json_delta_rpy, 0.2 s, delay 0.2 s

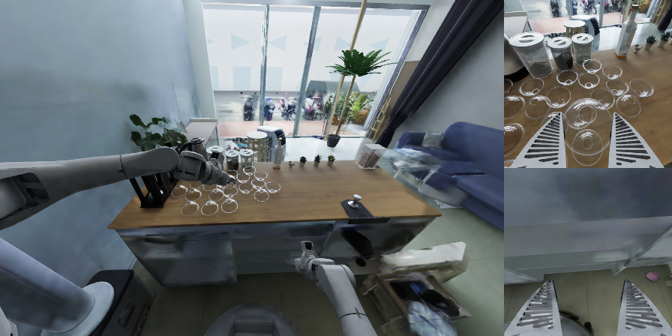R 436 -232 -193, 50 -1 -87, -2 -100 0, 119. L 645 154 183, 68 -18 -71, -25 -97 0, 85. Base. Camera 50 23 657, 84 1 -55, 2 -100 1

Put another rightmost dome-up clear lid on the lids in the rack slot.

{"left": {"position": {"x": 3.5, "y": 1.7, "z": 4.7}, "rotation": {"roll": -0.1, "pitch": -0.2, "yaw": -0.1}}}
